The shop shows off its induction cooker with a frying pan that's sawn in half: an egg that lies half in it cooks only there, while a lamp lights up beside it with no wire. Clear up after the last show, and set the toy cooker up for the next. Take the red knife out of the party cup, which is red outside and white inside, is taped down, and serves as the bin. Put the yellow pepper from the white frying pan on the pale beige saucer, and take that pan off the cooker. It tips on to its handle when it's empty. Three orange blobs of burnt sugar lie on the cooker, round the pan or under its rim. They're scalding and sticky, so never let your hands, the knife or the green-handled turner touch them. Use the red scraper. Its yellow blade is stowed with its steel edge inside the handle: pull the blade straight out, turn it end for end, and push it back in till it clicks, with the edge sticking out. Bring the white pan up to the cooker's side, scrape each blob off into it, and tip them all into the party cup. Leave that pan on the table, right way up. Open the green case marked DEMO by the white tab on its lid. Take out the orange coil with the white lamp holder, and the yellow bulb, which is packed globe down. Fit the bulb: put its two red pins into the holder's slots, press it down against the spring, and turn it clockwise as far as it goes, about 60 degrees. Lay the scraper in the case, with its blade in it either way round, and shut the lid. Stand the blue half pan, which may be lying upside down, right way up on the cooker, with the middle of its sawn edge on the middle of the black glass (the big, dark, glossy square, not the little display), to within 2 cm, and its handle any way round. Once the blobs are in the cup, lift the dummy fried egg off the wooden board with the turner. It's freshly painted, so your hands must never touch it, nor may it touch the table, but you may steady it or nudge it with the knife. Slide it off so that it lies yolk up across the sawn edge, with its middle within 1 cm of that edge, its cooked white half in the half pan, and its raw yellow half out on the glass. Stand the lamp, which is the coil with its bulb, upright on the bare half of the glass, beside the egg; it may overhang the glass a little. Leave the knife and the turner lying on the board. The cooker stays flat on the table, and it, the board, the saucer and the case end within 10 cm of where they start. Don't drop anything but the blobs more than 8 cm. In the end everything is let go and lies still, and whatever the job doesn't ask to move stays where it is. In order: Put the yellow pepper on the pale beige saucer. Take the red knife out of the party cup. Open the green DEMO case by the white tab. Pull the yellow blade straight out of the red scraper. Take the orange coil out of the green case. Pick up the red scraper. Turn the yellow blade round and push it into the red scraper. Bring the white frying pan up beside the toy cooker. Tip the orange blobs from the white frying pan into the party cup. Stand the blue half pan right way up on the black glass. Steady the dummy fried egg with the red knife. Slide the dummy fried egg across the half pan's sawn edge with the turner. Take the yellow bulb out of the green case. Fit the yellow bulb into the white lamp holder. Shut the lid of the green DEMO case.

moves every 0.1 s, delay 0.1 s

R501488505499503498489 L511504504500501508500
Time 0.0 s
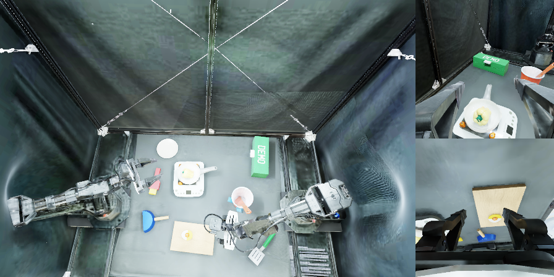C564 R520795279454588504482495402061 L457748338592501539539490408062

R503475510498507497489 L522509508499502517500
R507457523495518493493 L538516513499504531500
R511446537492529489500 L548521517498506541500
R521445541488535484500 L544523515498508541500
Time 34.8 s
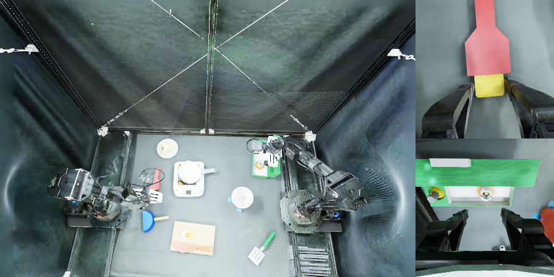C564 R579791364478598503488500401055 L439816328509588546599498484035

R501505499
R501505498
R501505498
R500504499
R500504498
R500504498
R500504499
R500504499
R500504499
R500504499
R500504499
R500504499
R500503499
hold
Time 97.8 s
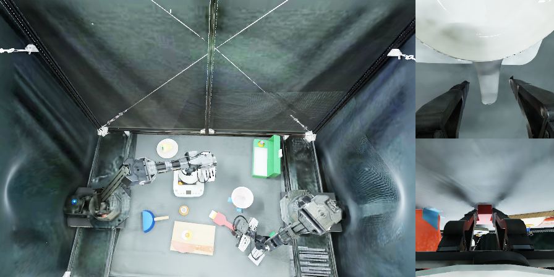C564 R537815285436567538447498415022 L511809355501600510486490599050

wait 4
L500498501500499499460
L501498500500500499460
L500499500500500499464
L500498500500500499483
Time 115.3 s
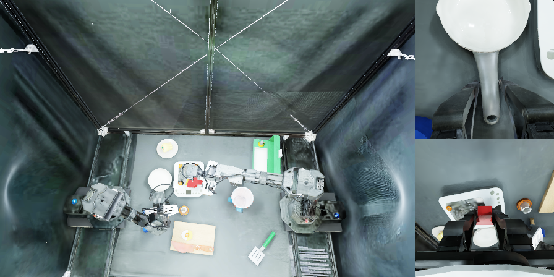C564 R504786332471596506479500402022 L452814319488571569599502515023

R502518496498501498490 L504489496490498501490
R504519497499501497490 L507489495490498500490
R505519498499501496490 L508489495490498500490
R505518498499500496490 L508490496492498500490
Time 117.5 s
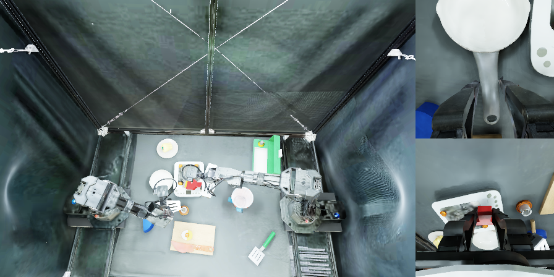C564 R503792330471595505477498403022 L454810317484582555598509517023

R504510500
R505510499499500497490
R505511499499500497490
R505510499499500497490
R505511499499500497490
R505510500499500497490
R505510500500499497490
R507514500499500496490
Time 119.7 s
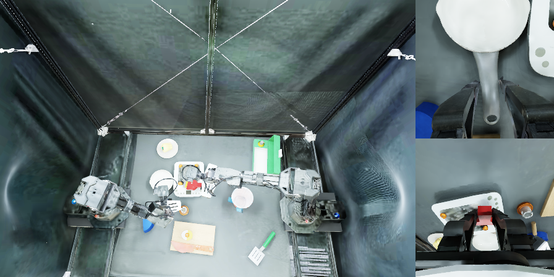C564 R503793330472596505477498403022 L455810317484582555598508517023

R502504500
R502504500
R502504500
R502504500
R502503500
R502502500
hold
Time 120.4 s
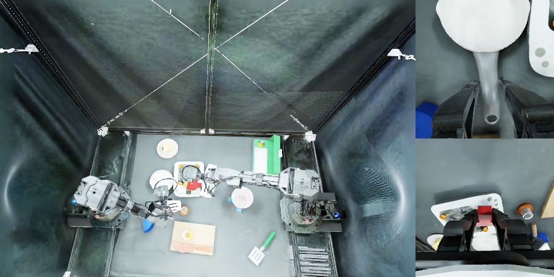C564 R503794330472596505477498403022 L455810317484582555598508517023

hold
R497499501499500498490
R492497502499499496490
R485495503499499496490
R480495504
R477494505
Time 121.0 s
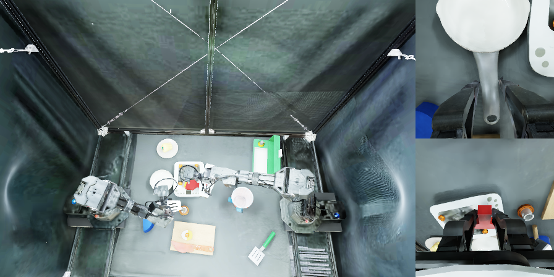C564 R502795330478597503477498403022 L455810317484582555598508517023

R476495505
R477494506
R478493505
R484492504
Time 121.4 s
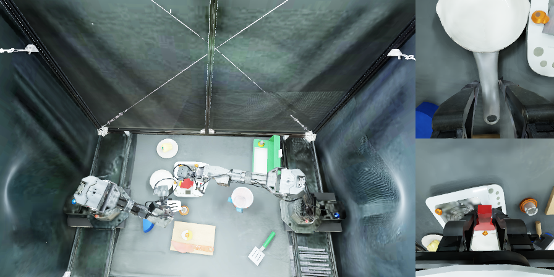C564 R496796332479598503477498403022 L455810317484582555598508517023

R486491503
R486491503
R485491503
R486491503
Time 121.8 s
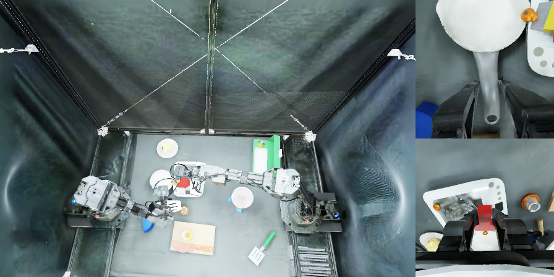C564 R492796333479598503477498403022 L455810317484582555598508517023

R486491503
R486491503
R487490502
R490490502
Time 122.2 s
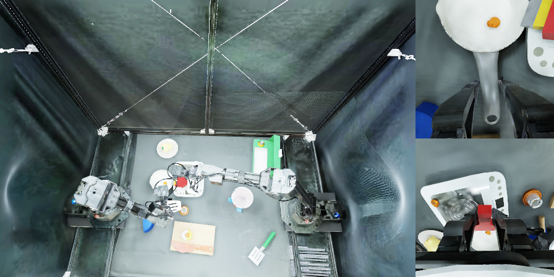C564 R489796334480598503478498403022 L455810317484582555598508517023

R493490501
R494489501
R494490501
R494490501
R494490501
R494490501
R494490501
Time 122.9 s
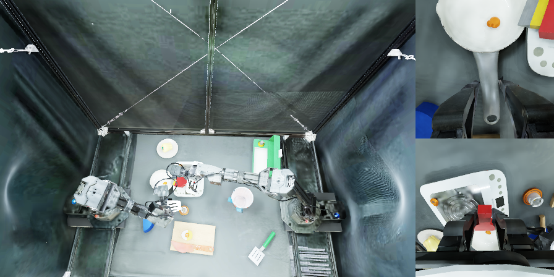C564 R489796334480598503478498403022 L455810317484582555598508517023

R495491501
R496492500
R497493500
R498495500
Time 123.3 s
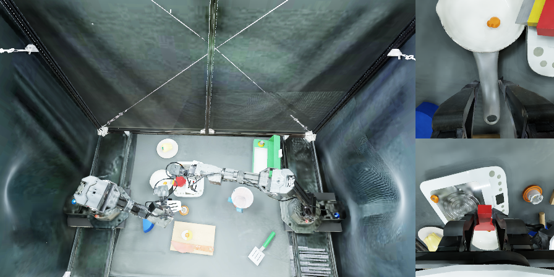C564 R488795334478598503478498403022 L455810317484582555598508517023

R499496500
R499496500
R499496500
R499496500
R499496500
R499496500
R499496500
R499496500
R499496500
R500497500
R500497500
R500497500
R500497500
R500497500
R500497500
R500497499
R500498499
hold
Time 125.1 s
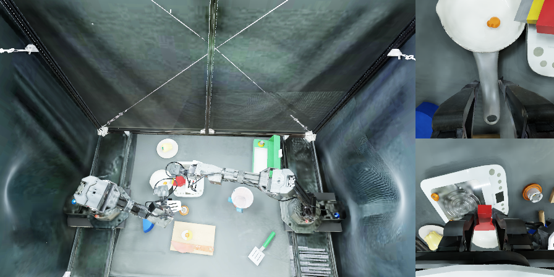C564 R487794334477597504478498403022 L455810317484582555598508517023

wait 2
R501491499
R501483499
R507478511500496499490
R513477523500492498490
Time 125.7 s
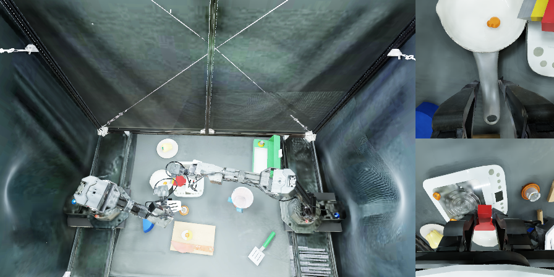C564 R488791334478597503478498402022 L455810317484582555598508517023

R525480544500487496490
R533483562500486495490
R536487568499485495490
R537492566499486495490
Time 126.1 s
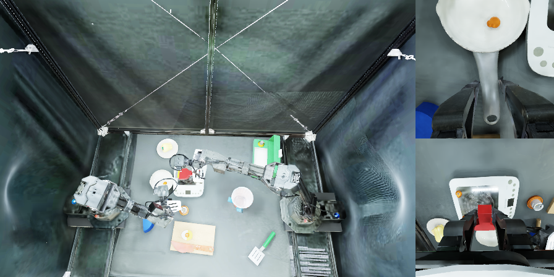C564 R496785347483599501497500400022 L455810317484582555598508517023

R526505546499490497490
R516517527499494498490
R506518510498497498490
R503517502498499497490
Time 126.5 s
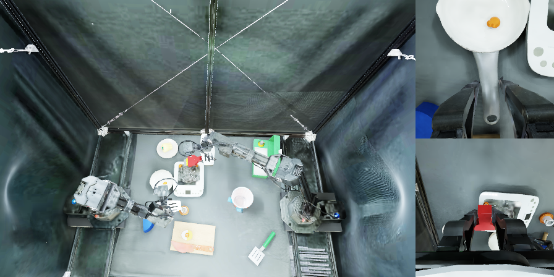C564 R504783362485599500508501400022 L455810317484582555598508517023

R503514500498500497490
R502513500498500498490
R503512500498500498490
R503512500498500498490
R503512500498500498490
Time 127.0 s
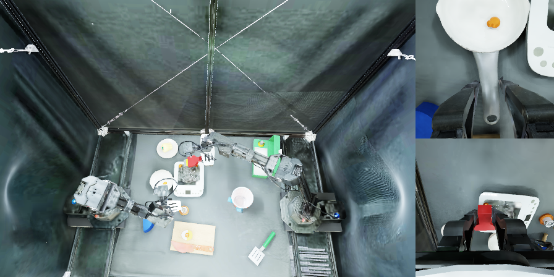C564 R504784362485599500508501400022 L455810317484582555598508517023

R503512500498500498490
R503512500498500498490
R503512500498500497490
R503512500498500497490
R503511500498500498490
R502511501
R502511501
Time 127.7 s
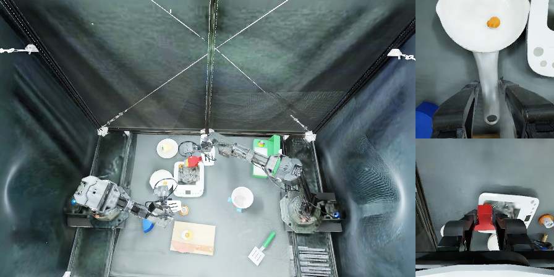C564 R504784362485599499508501400022 L455810317484582555598508517023

R502511500498500498490
R502511500498500498490
R502511500498500498490
R502511500498500498490
R502511500498500498490
R503509501
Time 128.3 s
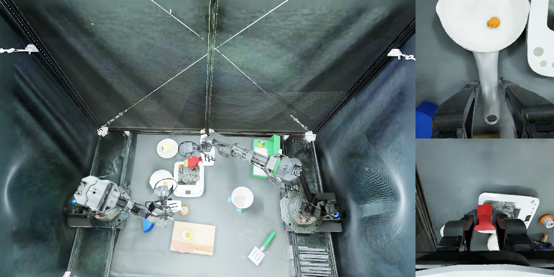C564 R504785362485599499508500400022 L455810317484582555598508517023

R503506501
R502503502
R503504502
R502503502
R502503502
R502503502
R502503502
R502503502
R502503502
R502503502
R502503502
R501501501
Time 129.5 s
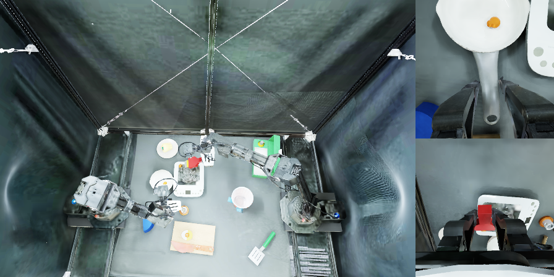C564 R505787362487599498509499400022 L455810317484582555598508517023

hold
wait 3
R498506501 L496496507
R498512502499499501490 L493492514
R498513502 L494492524499501500490
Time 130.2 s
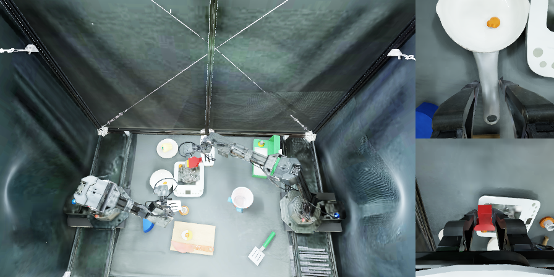C564 R505788362487599498509499400022 L455810318484582555598508517023

R499511502 L495495529
R500508501 L497497526499501499490
R500506501 L498499522
R500506500 L499499517
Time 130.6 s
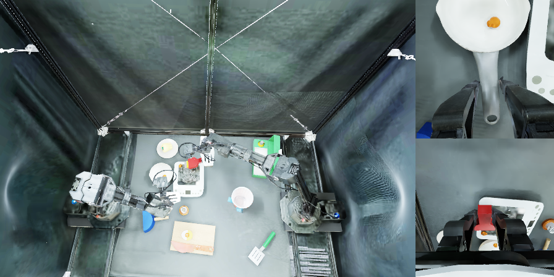C564 R504791363486599497509498400022 L454808326484583554598508516023

R501505501 L499499515499502499490
R501504500 L498499513
R501504500 L498500511
R500503501 L499500507
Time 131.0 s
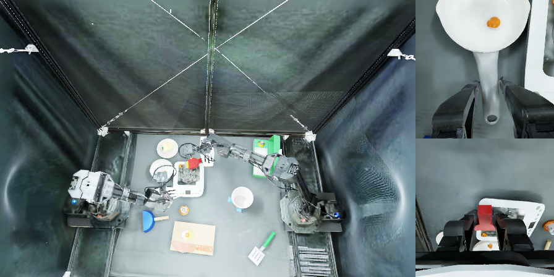C564 R504793363486599497509498400022 L453808331486583554599507515023

R500502501 L500503504
L502505502
L503507502
L503506501
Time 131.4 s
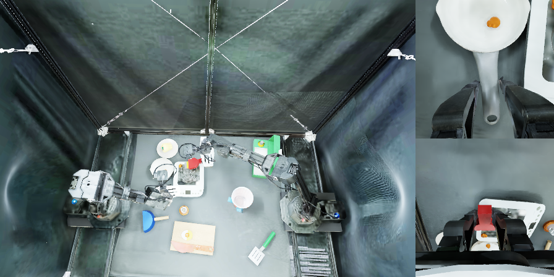C564 R504793363486599497509498400022 L454808333486583554599507515023

L502503501
L502501501
L502500501
L502500500
L502500500
L502501500
L502500500
L502501500
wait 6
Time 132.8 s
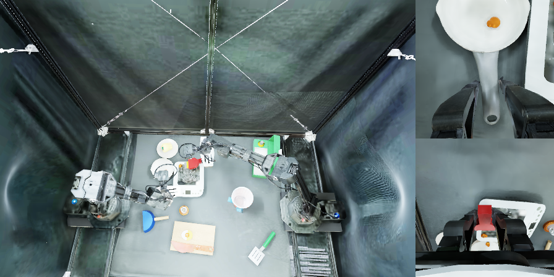C564 R504793363486599497509498400022 L454810333486583554599508514023

hold
R495500500 L501501500
R490501499500500501490 L501503500
R484499498 L501502500
R480499496499500502490
R477499495
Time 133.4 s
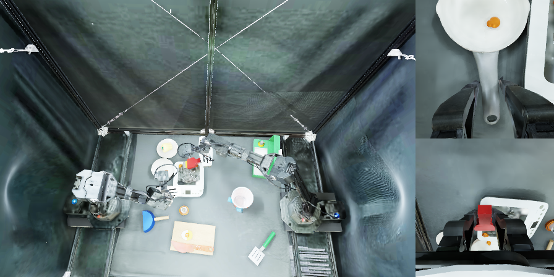C564 R502794364486599496509498400022 L454810333486583554599507514023

R475498493
R476498491
R478498490
R484497492
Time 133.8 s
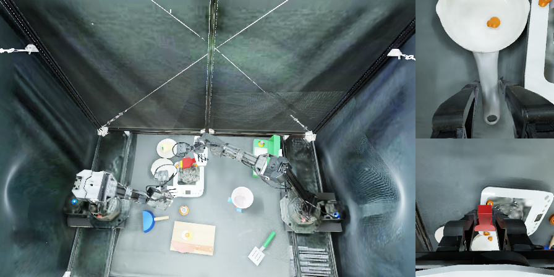C564 R496795364485599496508497400022 L454810333486583554599507514023

R486498492
R486497493
R486496493
R485497493
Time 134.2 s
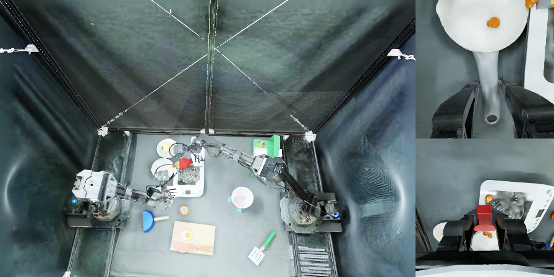C564 R492795363485599495508497400022 L454810333486583554599507514023

R486497493
R487496493
R489496494
R491495495
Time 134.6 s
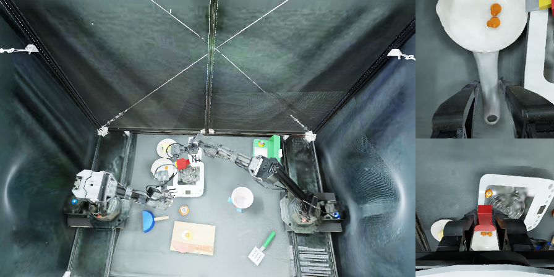C564 R489795363485599495509496400022 L454810333486583554599507514023

R493494495
R494494496
R495495495
R495495495
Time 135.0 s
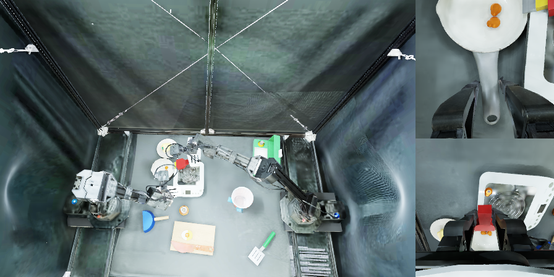C564 R489795363485599495509496400022 L454810333486583554599507514023

R495495495
R495495495
R495495495
R495495495
R495495495
R495495495
R496496495
R497496497
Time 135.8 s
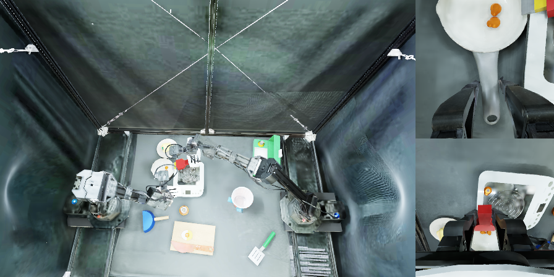C564 R488795362485599495509496400022 L454810333486583554599507514023

R497496498
R497496498
R497496498
R497496498
R497496498
R497496498
R498496499
R499497499
hold
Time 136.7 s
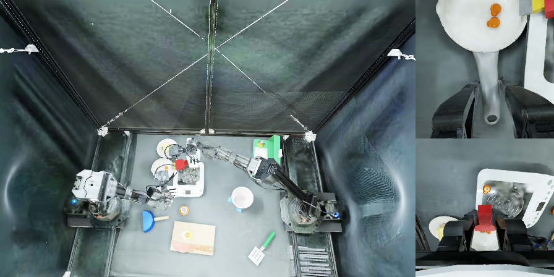C564 R487794362485599496509497400022 L454810333486583554599507514023

R499498500
R499498500
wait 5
R500492499501499501490
R501486499
R508480495501503500490
R514474492501508500490
R530474484502518499490
R543477477503525498490
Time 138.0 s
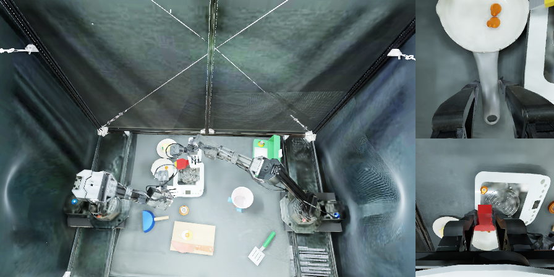C564 R492789359486599498498497400022 L454810333486583554599507514023

R552480471503529497490
R556482470503530497490
R554490472503528496490
R552497475503525496490
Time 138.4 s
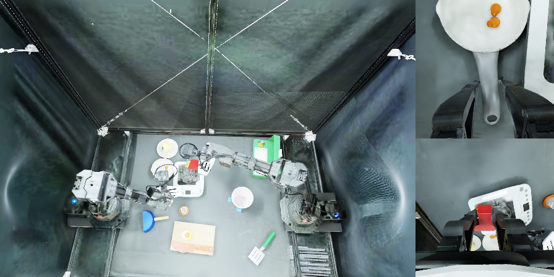C564 R507783350489599505465500406022 L454810333486583554599507514023

R537509482502517497490
R523518490501509498490
R512516497501503498490
R507509499
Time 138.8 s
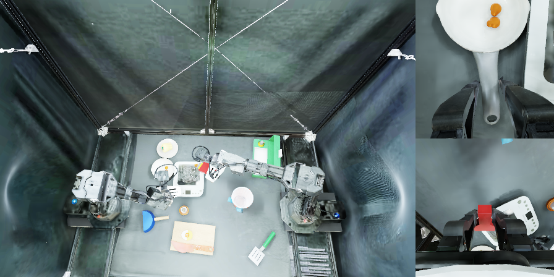C564 R518785344492599508447503415022 L454810333486583554599507514023

R504503500
R504503499
R504503500
R504503500
R503502500
R503503500
R503502500
R503502500
R503502500
R503502499
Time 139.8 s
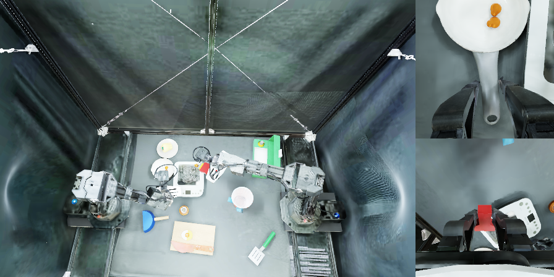C564 R519786344493599509446503416022 L454810333486583554599507514023

R502502500
hold
hold
hold
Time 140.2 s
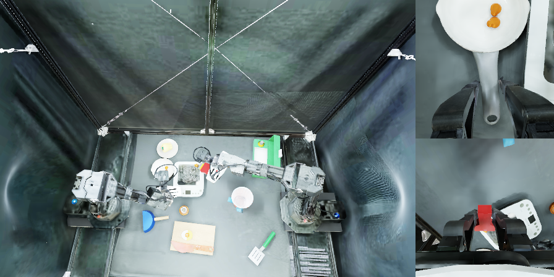C564 R519787344493599509447504416022 L454810333486583554599507514023

hold
R501505500
R501509500499500500490
R501511500
R501509501
R501509501
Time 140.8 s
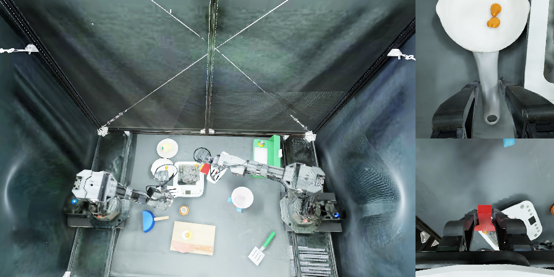C564 R519789344493599509447503416022 L454810333486583554599507514023

R501511501
R501511501
R501513500
R501515501
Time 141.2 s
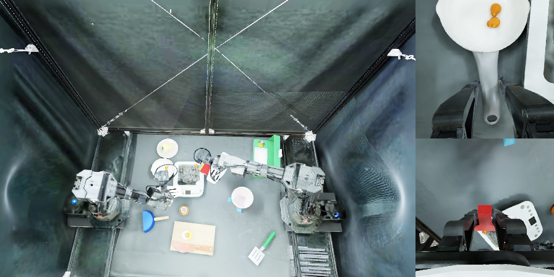C564 R519790344492599509447503415022 L454810333486583554599507514023

R502514500
R502511500
R502509500
R501508501
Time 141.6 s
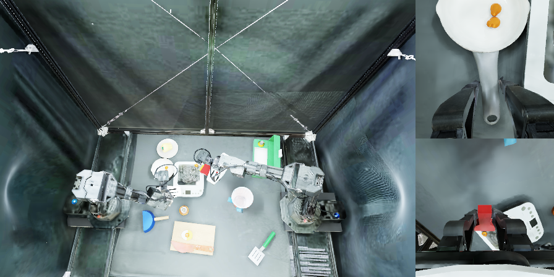C564 R519791344492599509447503415022 L454810333486583554599507514023

R501508501
R501505501
R501504500
R501504501
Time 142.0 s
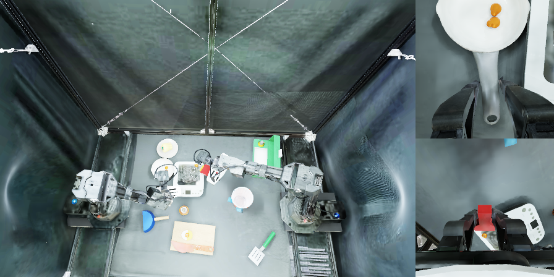C564 R519792344493599508447503415022 L454810333486583554599507514023

R500503501
R500503501
R501504501
R501504501
R500503500
R500503501
R501504501
R501504501
R501506501499501498490
R502508502498502498490
R501504501
R500502501499500499490
hold
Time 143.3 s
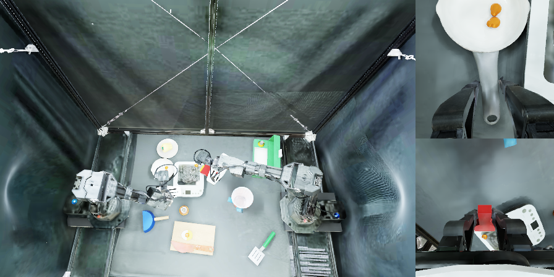C564 R520793344493599508446503416022 L454810333486583554599507514023

R500502501
R500502501
R499502502
R499502502
R499502502
R500502501
R499502502
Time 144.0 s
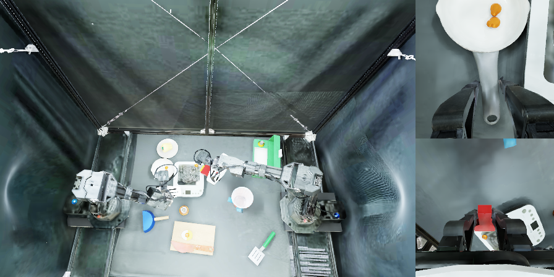C564 R520793344494600508446503416022 L454810333486583554599507514023

R499502502
R499502501
R499502502
R499502502
R499502502
R495501504500498500490
R491501506500495501490
R494501511499490501490
R499501514499487501490
R501501518498486501490
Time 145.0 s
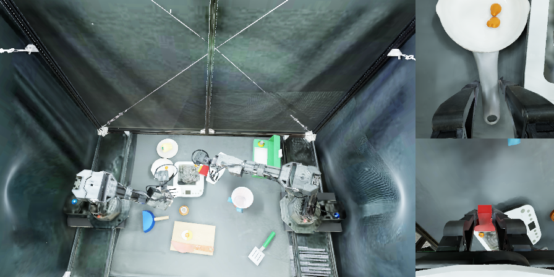C564 R518793345493600507455503411022 L454810333486583554599507514023

R501501519498486501490
R501501519498486500490
R500501520499486500490
R500501519498486501490
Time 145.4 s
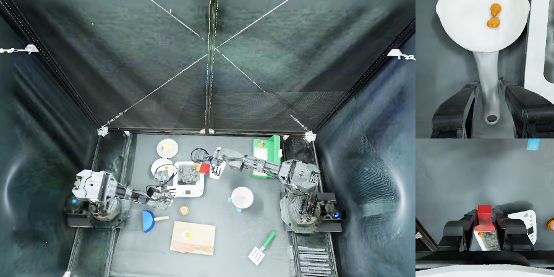C564 R519793351491600504473501404022 L454810333486583554599507514023

R499501519498486501490
R498501519498487501490
R498501519498487500490
R495501518498488501490
